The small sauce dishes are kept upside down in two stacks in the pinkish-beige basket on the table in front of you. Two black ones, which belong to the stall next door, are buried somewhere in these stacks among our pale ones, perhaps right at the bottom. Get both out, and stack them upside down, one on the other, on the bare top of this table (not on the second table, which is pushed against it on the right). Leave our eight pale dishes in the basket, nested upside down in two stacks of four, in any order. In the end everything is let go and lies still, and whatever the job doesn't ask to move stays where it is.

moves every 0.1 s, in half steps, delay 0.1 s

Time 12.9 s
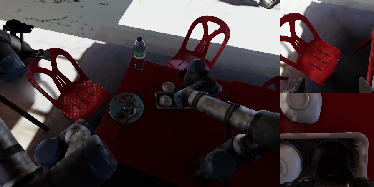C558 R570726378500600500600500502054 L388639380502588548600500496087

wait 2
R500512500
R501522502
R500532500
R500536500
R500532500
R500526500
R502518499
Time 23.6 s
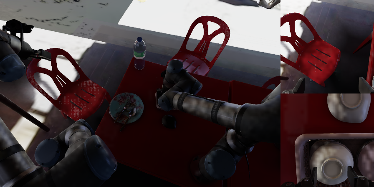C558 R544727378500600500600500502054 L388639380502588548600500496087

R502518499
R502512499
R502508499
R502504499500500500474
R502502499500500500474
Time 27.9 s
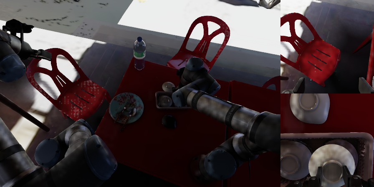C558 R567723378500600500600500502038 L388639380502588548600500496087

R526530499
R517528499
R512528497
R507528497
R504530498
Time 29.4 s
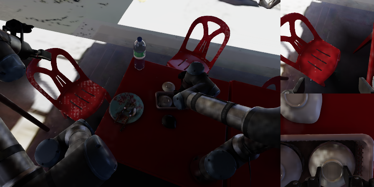C558 R570730378500600500600500502054 L388639380502588548600500496087

R500466500
R500474500
R500484500
R500492500
R500496500
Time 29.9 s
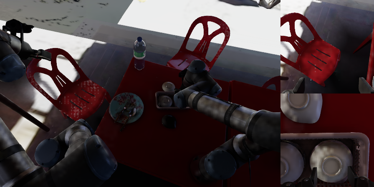C558 R570726378500600500600500502054 L388639380502588548600500496087

hold
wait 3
R469502503
R397500505
R325502502
R305502496
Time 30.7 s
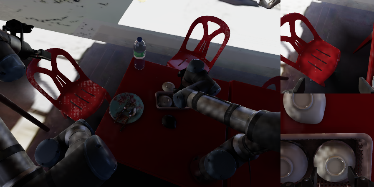C558 R564726378500600500600500502054 L388639380502588548600500496087

R341502493
R394502493
R440502494
R470502496
R486502498
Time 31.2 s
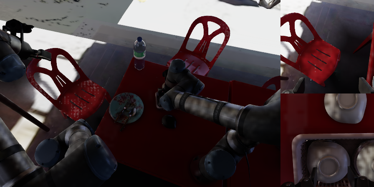C558 R545726378499600500600501502054 L388639380502588548600500496087

R493502499
hold
hold
hold
hold
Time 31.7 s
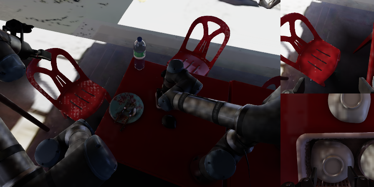C558 R544726378500600500600500502054 L388639380502588548600500496087

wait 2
R504510500
R504520500
R504528498
R504532498
R502530499
R502526499
R502520499
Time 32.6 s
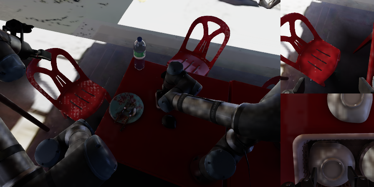C558 R544730378500600500600500502054 L388639380502588548600500496087

R501514497
R501510497
R501506497499500498474
R500502500499500498474
R500502500500500500474
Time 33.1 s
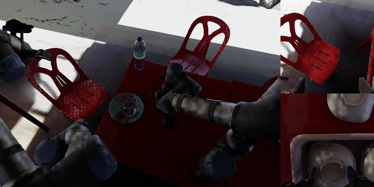C558 R544731378500600500600500502054 L388639380502588548600500496087

hold
R498488501500500500483
R498476501500500500487
R497464499500500500487
R497454499500500500487
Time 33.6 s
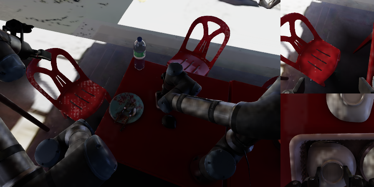C558 R544730377500600500600500502041 L388639380502588548600500496087

R497456499
R498466501
R500478500
R500488500
R500492500
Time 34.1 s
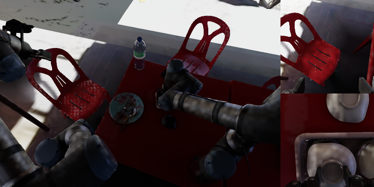C558 R544725377501600500600499502041 L388639380502588548600500496087

R500496500
R498496501
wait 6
R509494500
R517486499
R529486500
R538488501
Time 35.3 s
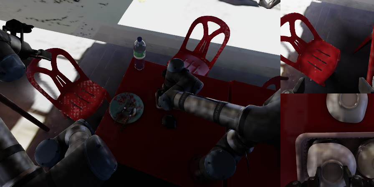C558 R545724377500600500600500502041 L388639380502588548600500496087

R545492502
R548496500
R552498499
R553500500
R546500499
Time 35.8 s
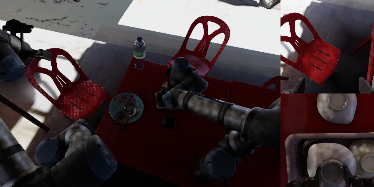C558 R551722378500600500600500502041 L388639380502588548600500496087

R546500499
R546500499
R548500498
R550500499
R552500499
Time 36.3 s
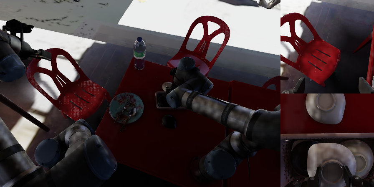C558 R558722378500600500600500502041 L388639380502588548600500496087

R552500499
R543502498
R541504499
R541508499
R539514500
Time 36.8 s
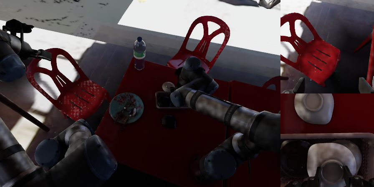C558 R565722378500600500600500502041 L388639380502588548600500496087

R537518499
R528516498
R523522498
R519526498
R514524498
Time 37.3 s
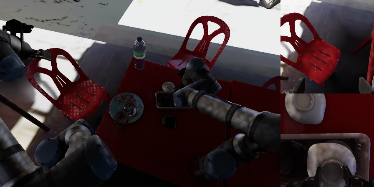C558 R569724378500600500600500502041 L388639380502588548600500496087

R511524500
R508524499
R506524499
R505524498
R504520498
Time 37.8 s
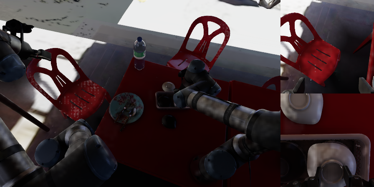C558 R570727378500600500600500502041 L388639380502588548600500496087

R504518498
R504512498500500500514
R504506498500500500513
R504492498500500500513
R503480497498500501513
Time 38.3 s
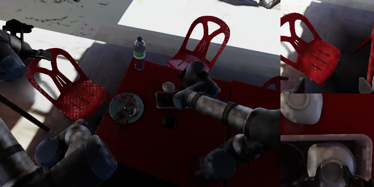C558 R570729378500600500600500502042 L388639380502588548600500496087

R503468497498500501512
R502466499
R500474500
R500484500
R500492500
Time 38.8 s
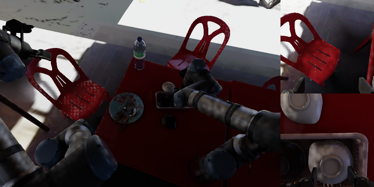C558 R570725378500600500600500502054 L388639380502588548600500496087

R500496500
hold
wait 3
R469504503
R397510505
R325520500
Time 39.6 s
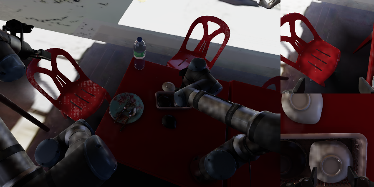C558 R568724378500600500600500502054 L388639380502588548600500496087

R306522493
R343520492
R393514491
R440508494
R470506496
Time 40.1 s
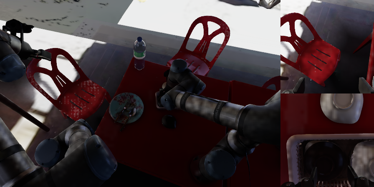C558 R546726378500600500600500502054 L388639380502588548600500496087

R486504498
R493502499
hold
hold
R504500500
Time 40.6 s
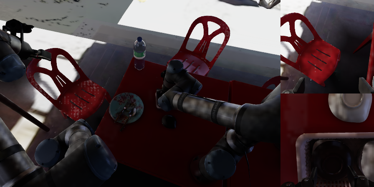C558 R543727377500600500600500502054 L388639380502588548600500496087

R505500502
R505500502
R504500500
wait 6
R500512500
R501524502
R499534503
R501542502
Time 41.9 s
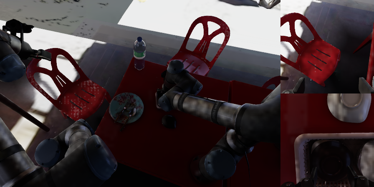C558 R544728378499600500600501502054 L388639380502588548600500496087

R501536502
R501530502
R501522502
R500516500
R500510500
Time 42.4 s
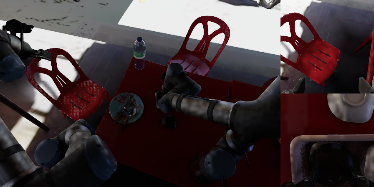C558 R544732378499600500600501502054 L388639380502588548600500496087

R500506500499500498474
R500504500499500498474
R500502500499500498474
hold
R500488500500500500483
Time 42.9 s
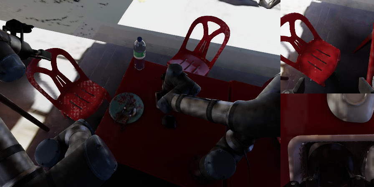C558 R544733378500600500600500502040 L388639380502588548600500496087

R500476500500500500488
R500464500500500500488
R498454501501500502488
R498450501
R498448501
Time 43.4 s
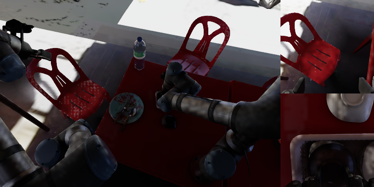C558 R544730378501600499600499502040 L388639380502588548600500496087

R498446501
R498458501
R500470500
R500482500
R500490500
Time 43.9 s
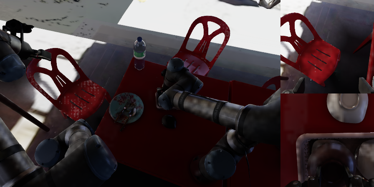C558 R544724378500600499600500502040 L388639380502588548600500496087

R500492500
R498494501
R499496503
R501498502
hold
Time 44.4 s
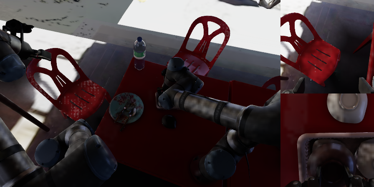C558 R544723378500600500600500502040 L388639380502588548600500496087

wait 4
R498498477
R499492424
R507488359
R518492306
R532504288
R536512317
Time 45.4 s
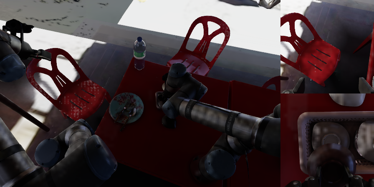C558 R545721361499600500600501502040 L388639380502588548600500496087

R532514372
R522512422
R514508459
R508506479
R504504489
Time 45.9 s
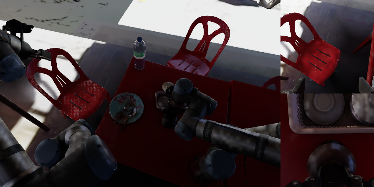C558 R548722346499600500600501502040 L388639380502588548600500496087

R502502495
hold
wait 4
R501512502
R501524502
R501536502
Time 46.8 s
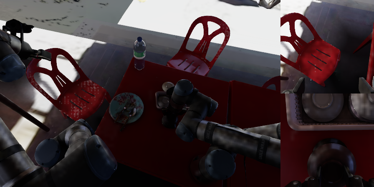C558 R548723345500600500600500502040 L388639380502588548600500496087

R501544502
R500548500
R500548500
R500546500
R500544500
